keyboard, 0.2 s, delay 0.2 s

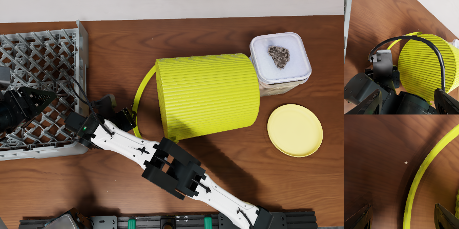R -153 855 275, 28 78 56, 83 -49 27, 55. L -296 577 229, 54 62 58, 68 -72 13, 48. Camera 885, 0 95 32, 100 0 0

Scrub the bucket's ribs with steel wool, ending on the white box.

R> z36 L> z42
